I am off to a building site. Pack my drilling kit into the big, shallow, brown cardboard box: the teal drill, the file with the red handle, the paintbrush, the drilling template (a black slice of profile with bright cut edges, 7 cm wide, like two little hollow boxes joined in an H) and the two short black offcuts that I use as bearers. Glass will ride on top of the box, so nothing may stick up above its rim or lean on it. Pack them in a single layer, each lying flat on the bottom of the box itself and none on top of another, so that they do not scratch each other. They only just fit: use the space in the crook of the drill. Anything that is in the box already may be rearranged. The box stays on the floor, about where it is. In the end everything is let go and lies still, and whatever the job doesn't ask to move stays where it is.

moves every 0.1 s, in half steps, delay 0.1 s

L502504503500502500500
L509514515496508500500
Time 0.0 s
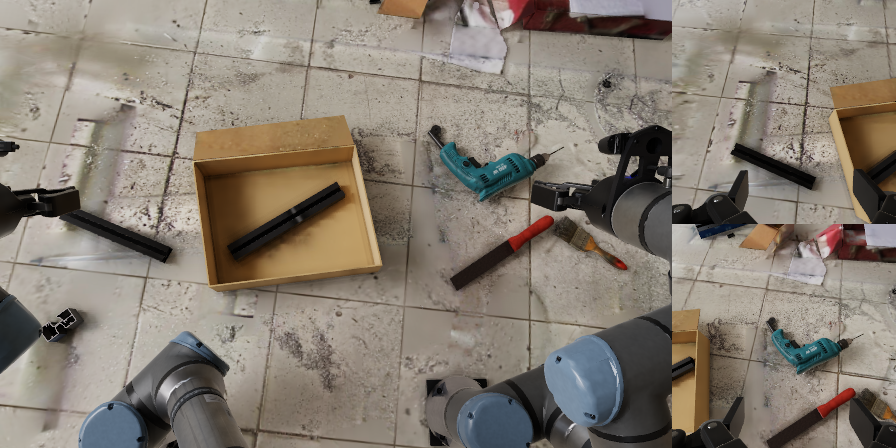C575 R598662310499587550600500502088 L404667306499588547600501501088

L524530532493516500500
L541552552486526499500
L564576573481538500500
L592602589475548501500
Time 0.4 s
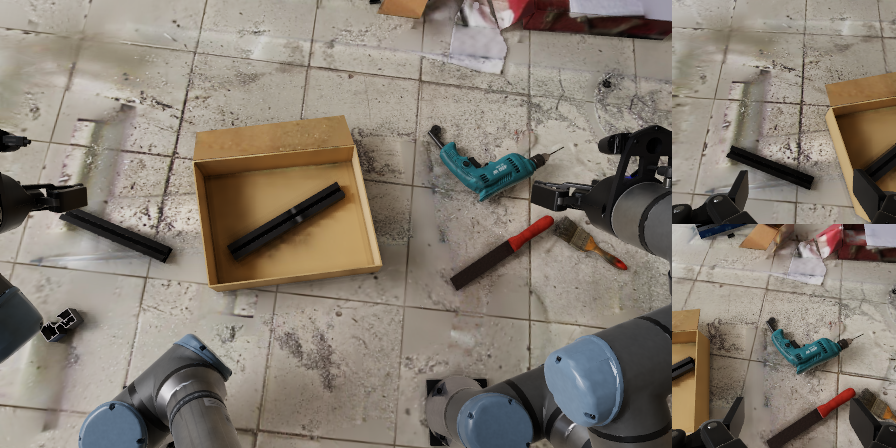C575 R598662310499587550600500502088 L407671310502590544600501493088

L624626602472558503500
L656650606468564505500
L691672601466570509500
L658638574475556508500
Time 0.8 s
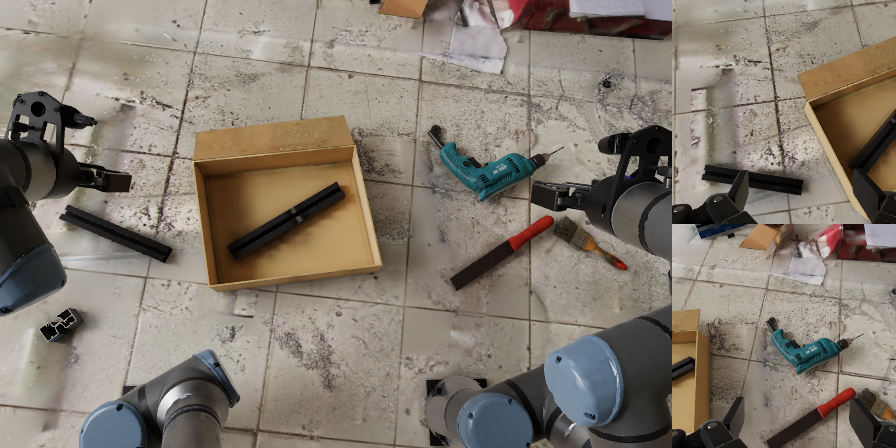C575 R598662310499587550600500502088 L422686322510595531595500469088

L680652561474558511500
L700664544473560514500
L663632529480548513500
L685648515479552515500
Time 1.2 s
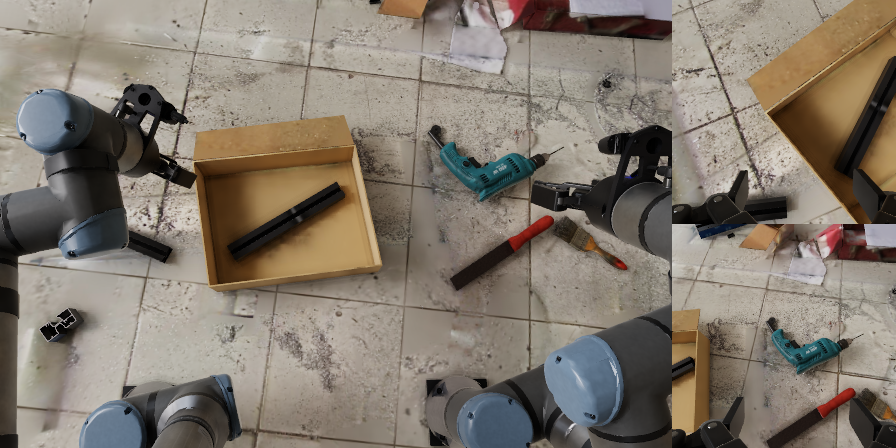C575 R598662310499587550600500502088 L444704330512598517585499447088

L700658497480556517500
L660628493485544514500
L671638477484548517500
L668638465486546516500
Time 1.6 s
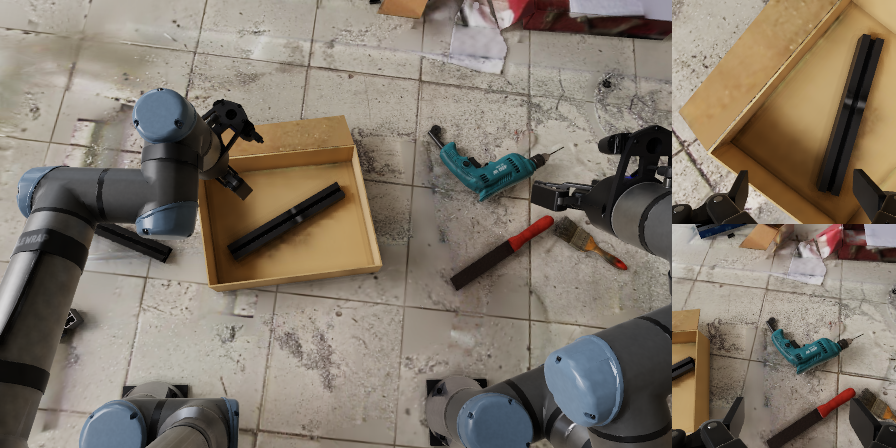C575 R598662310499587550600500502088 L465721330508599508572500431088

L666636452487546517500
L647624450489542516500
L614598456491532512500
L574566468494520509500
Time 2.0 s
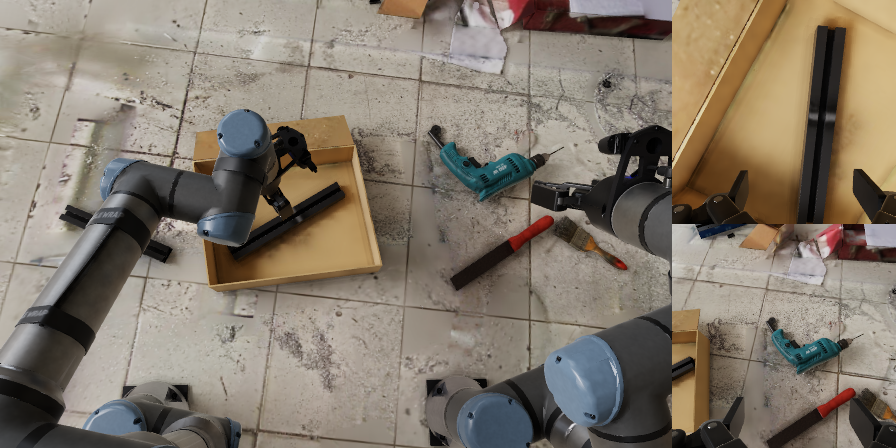C575 R598662310499587550600500502088 L484736325502600502558500419088

L544540480496512505500
L523520491499506503500
L511510495
L506504499
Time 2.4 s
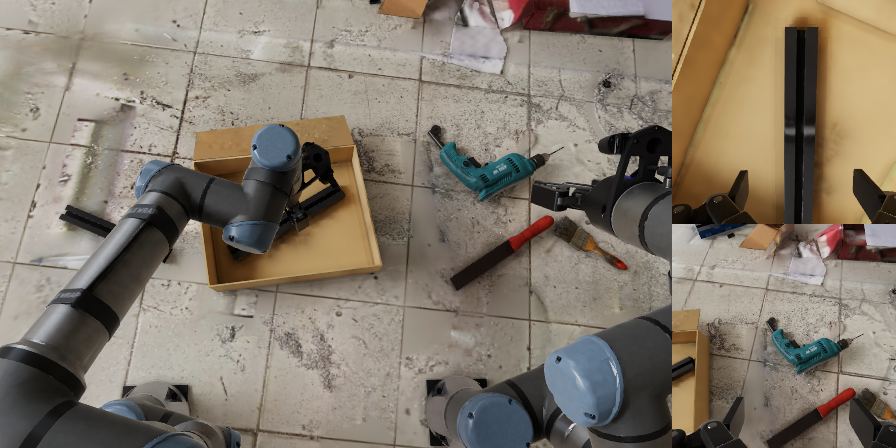C575 R598662310499587550600500502088 L489741323500600500554500416088

L502502499
L502502499
hold
hold
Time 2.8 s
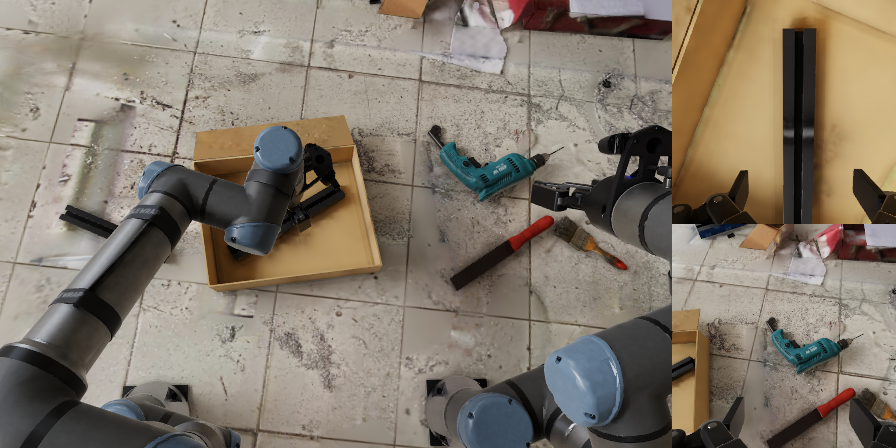C575 R598662310499587550600500502088 L489741322500600500554500416088

hold
L490506495500500500489
L484512489500500500489
L475518482500500500489
L470520481
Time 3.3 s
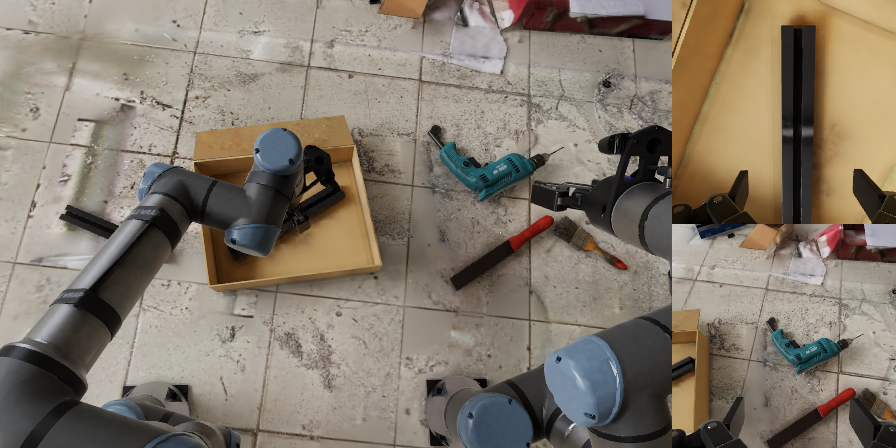C575 R598662310499587550600500502088 L488743321500600500554500416081

L466522479500500500495
L466522479
L470520481
L470520481500500500488
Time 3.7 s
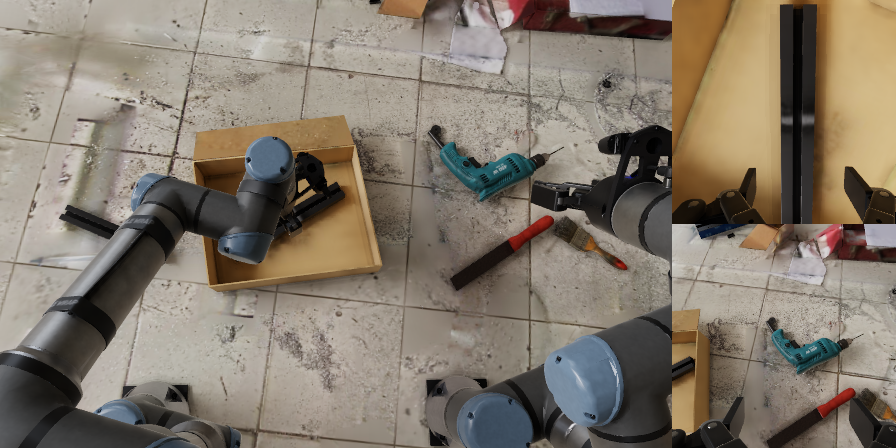C575 R598662310499587550600500502088 L484746319500600500554500416076

L469520479500500500489
L468522478500500500489
L465522477
L465524477
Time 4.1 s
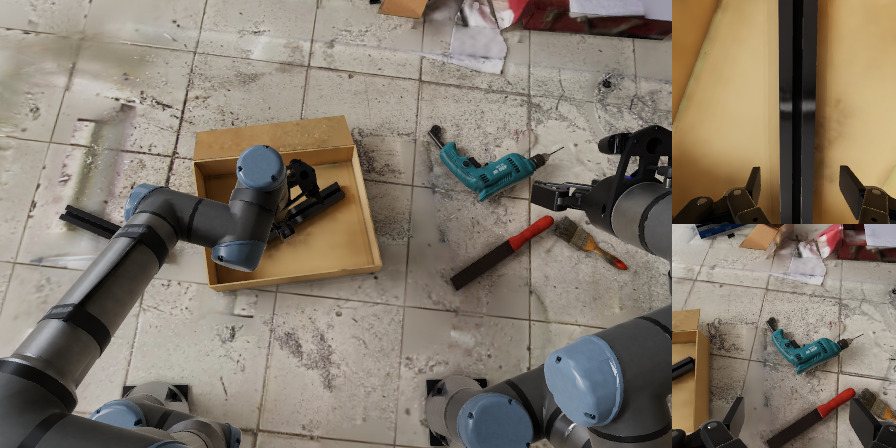C575 R598662310499587550600500502088 L481748316500600500554500416065

L465524477
L470520481
L477526486
L486530492
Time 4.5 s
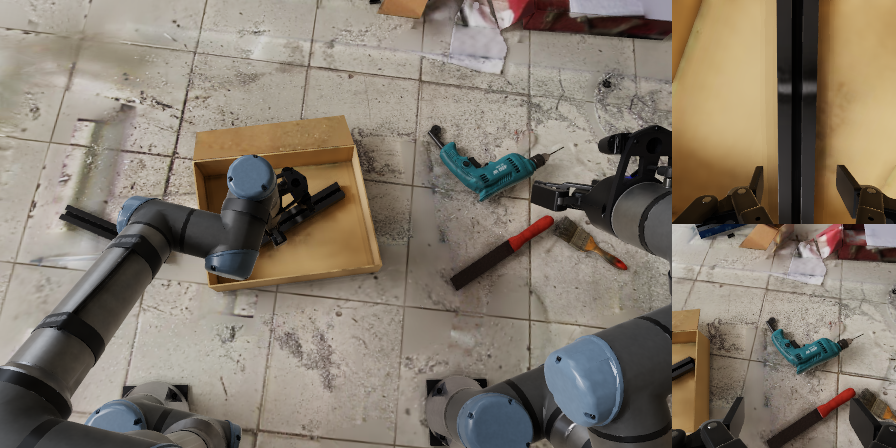C575 R598662310499587550600500502088 L477752313500600500554500416065

L491536496
L494540499
L497542499
L498540501
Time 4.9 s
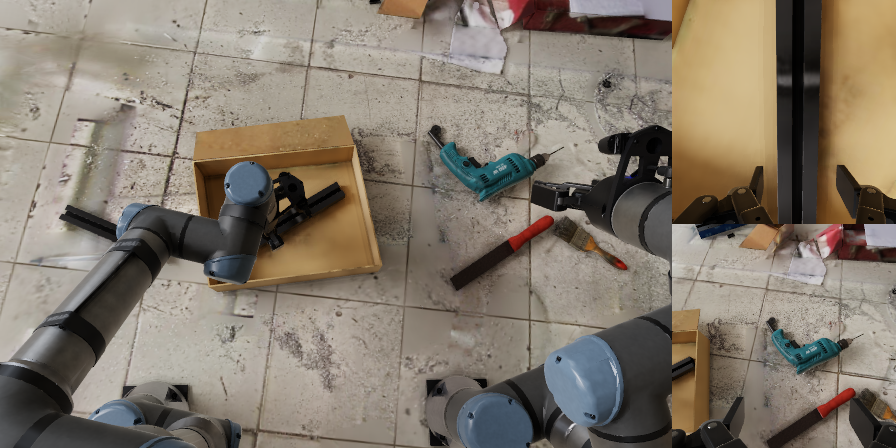C575 R598662310499587550600500502088 L476756313500600500554500416065

L498534501
L498530501
L498528501
L498526501
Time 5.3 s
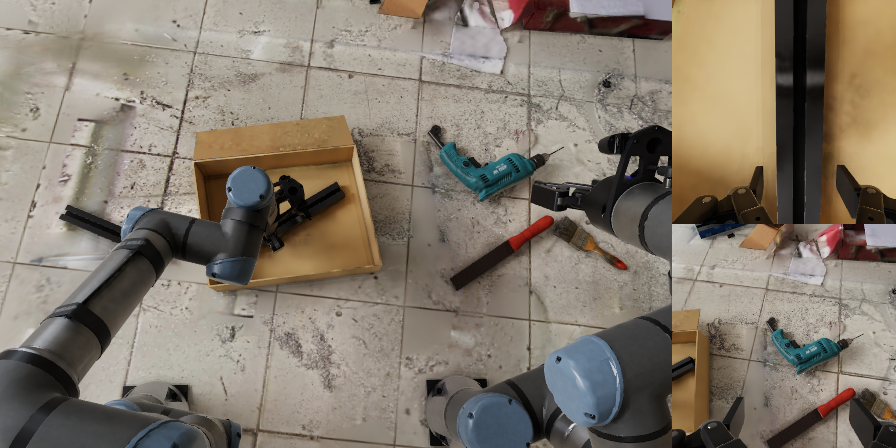C575 R598662310499587550600500502088 L476760313500600500554500416065

L498522501
L498520501
L498514501
L498512501
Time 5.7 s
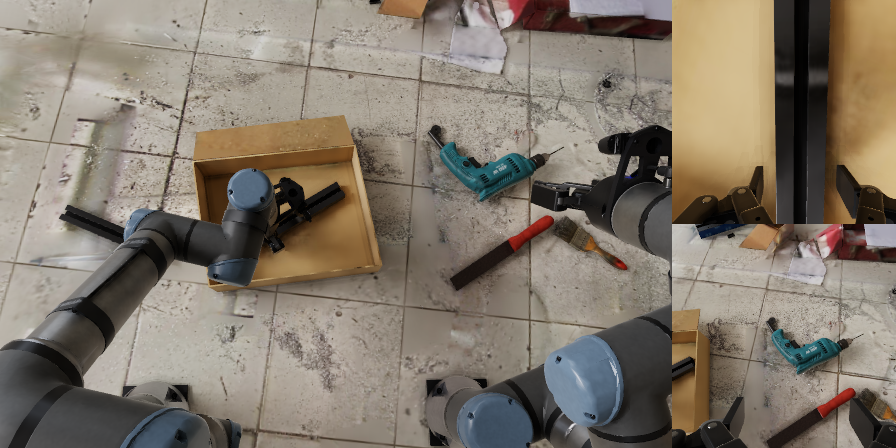C575 R598662310499587550600500502088 L476763313500600500554500416065

L498506501500500500460
L498504501500500500460
L498500501500500500460
hold
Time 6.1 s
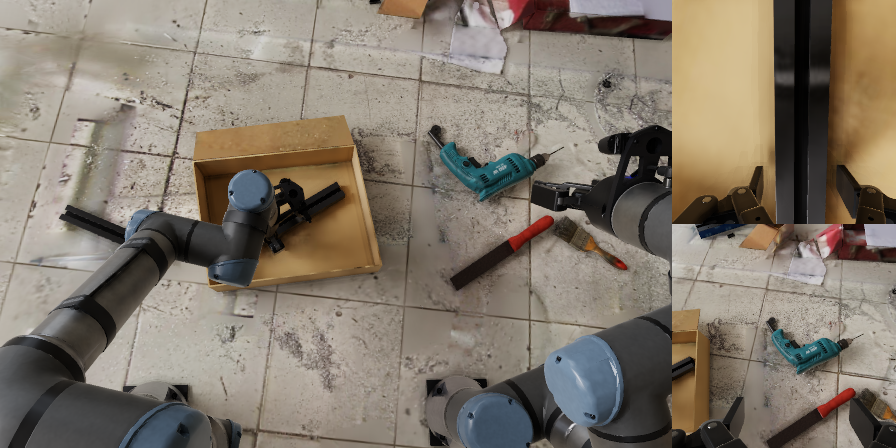C575 R598662310499587550600500502088 L476764313500600500554500416056

L498498501500500500460
L500498500500500500460
L500498500500500500460
L500498500500500500460
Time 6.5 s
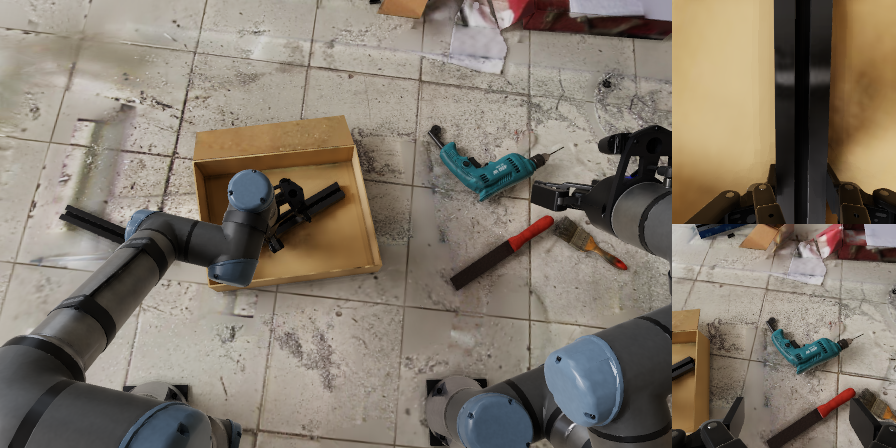C575 R598662310499587550600500502088 L476764313500600500554500416041

L500492500
L500488500
L500478500
L501468502
L501468502
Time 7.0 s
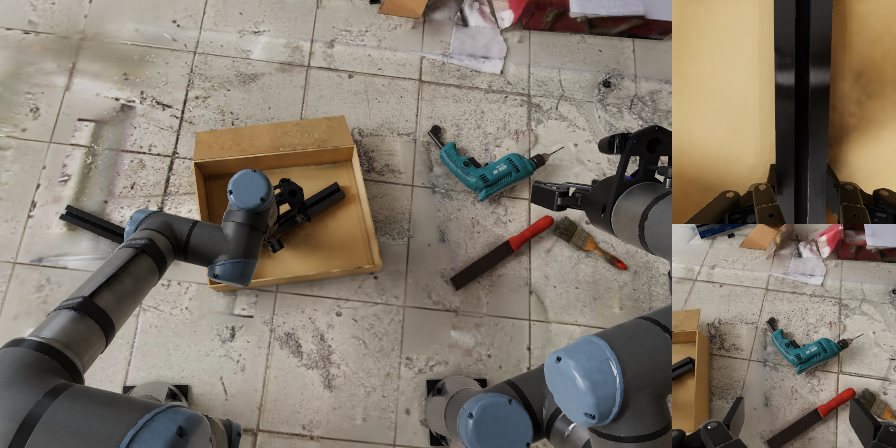C575 R598662310499587550600500502088 L476762313500600500554500416041

L501472502
L501480502
L501486502
L501490502
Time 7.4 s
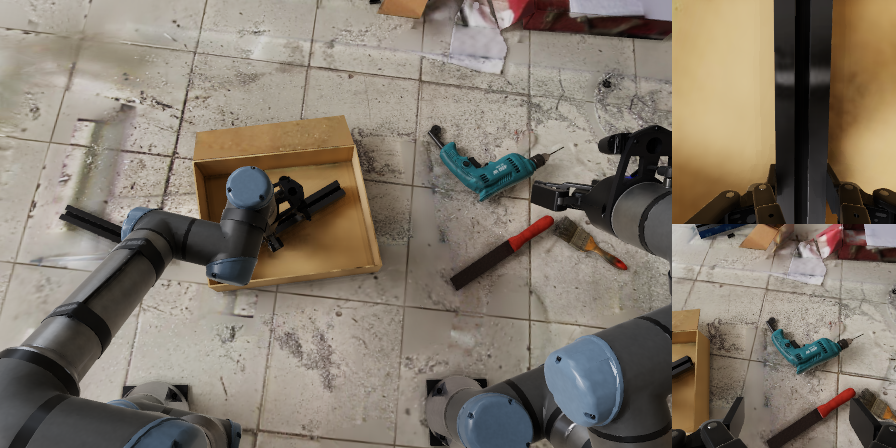C575 R598662310499587550600500502088 L476759313500600500554500416041

L501494502
L501496502
hold
hold
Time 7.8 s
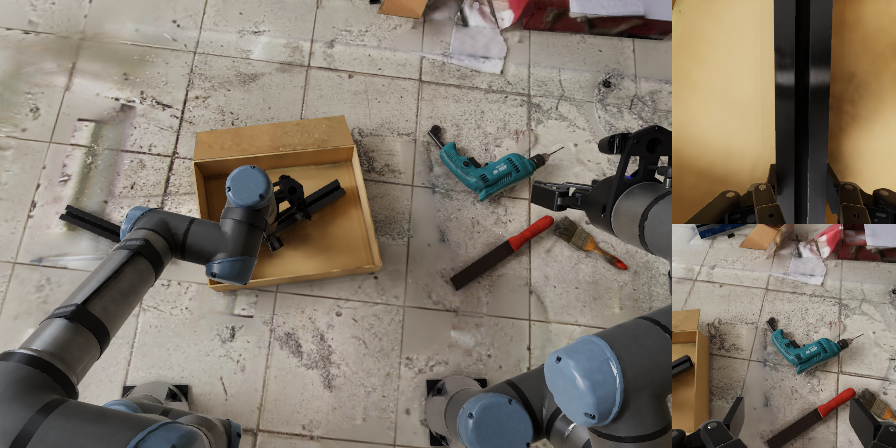C575 R598662310499587550600500502088 L476759313500600500554500416041

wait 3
L496498512507506503490
L491498524510510505490
L489496535517516508490
L487496536518516510490
L485498540518518510490
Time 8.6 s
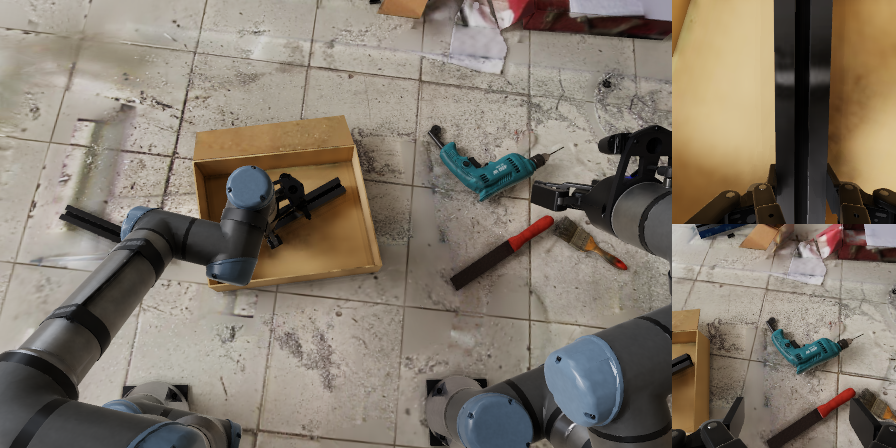C575 R598662310499587550600500502088 L475758316498600505550506413041

L483498541518518510490
L482498544521518511490
L485498540518518510490
L483498541518518510490
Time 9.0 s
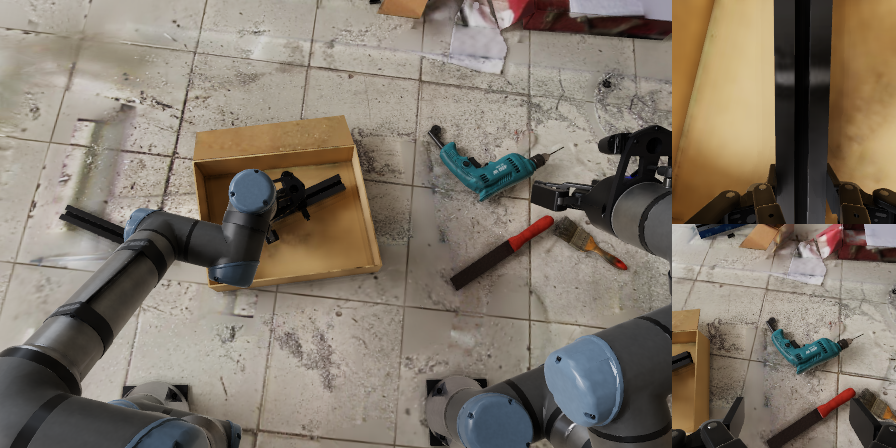C575 R598662310499587550600500502088 L473757321494599514543515411041

L483498541517518508490
L481500542517518508490
L482500539516516507490
L480502540516514507490
